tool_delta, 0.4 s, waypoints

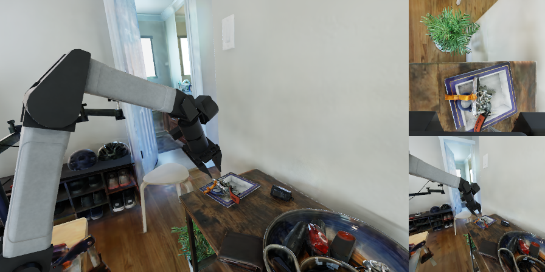R 8 302 550, 20 89 42, 83 -38 41, 32. Camera 410, -2 31 95, 100 8 0

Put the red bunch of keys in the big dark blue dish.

R499500514502498500499
